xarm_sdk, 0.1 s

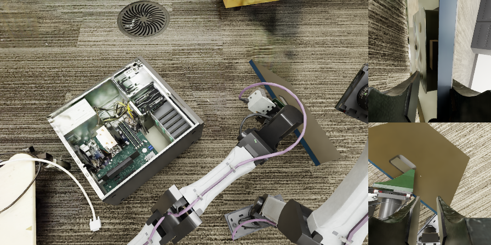R 174 -432 493, 46 -51 -73, -74 -67 0, 25. L 246 -415 296, 54 -71 -45, 4 -51 86, 32. Camera 60 1 966, 37 -13 -92, -32 -95 0
right.set_servo_cartesian([173.9, -431.8, 492.5, 179.7, -43.3, -47.7])
right.set_gripper_position(241)
left.set_servo_cartesian([245.8, -415.2, 295.9, 117.5, -14.1, 29.7])
left.set_gripper_position(315)

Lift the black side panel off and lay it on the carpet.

right.set_gripper_position(230)
left.set_servo_cartesian([267.1, -426.5, 290.9, 109.0, -13.3, 37.8])
left.set_gripper_position(0)
